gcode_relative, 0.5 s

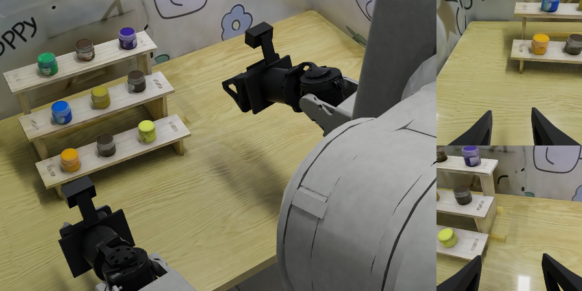R 560 -165 192, 91 2 -41, 2 -100 -1, 57. L 522 205 116, 91 -10 -40, -10 -99 2, 36. Base. Camera -100 436 909, 54 -45 -71, -64 -77 0

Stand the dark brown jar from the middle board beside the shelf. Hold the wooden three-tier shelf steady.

T1 G91 G1 X45.2 Y49.2 Z-10.9 A-0.4 B2.3 C-0.1 S57.6
T2 G91 G1 X39.6 Y-11.2 Z-37.2 A0.7 B0.4 C-1.9 S35.2
